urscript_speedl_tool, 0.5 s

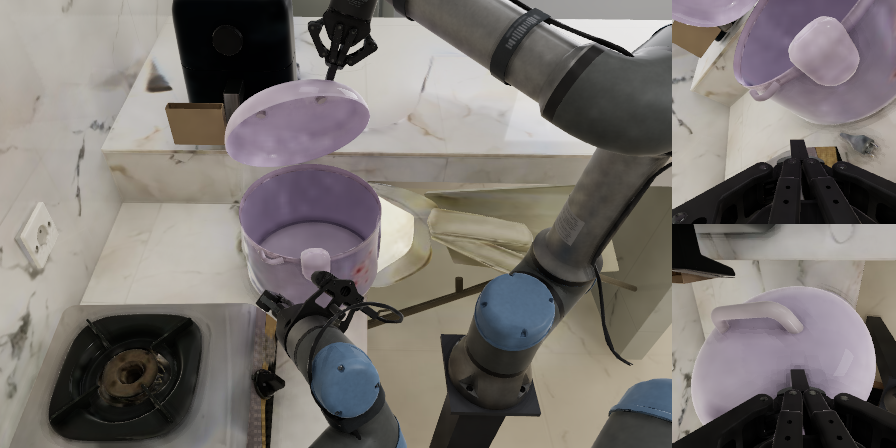R -10 516 854, -30 93 -22, 95 31 -1, 0. L -94 747 527, -35 54 76, 73 67 -14, 0. Camera 761, 0 73 69, 100 0 0

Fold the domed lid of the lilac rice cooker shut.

speedl(in_tool([-0.048, 0.009, 0.020, -0.03, -0.05, 0.04]), a=5) # right
rq_move(254) # right
speedl(in_tool([0.003, 0.005, 0.009, 0.03, -0.04, 0.02]), a=5) # left
rq_move(255) # left
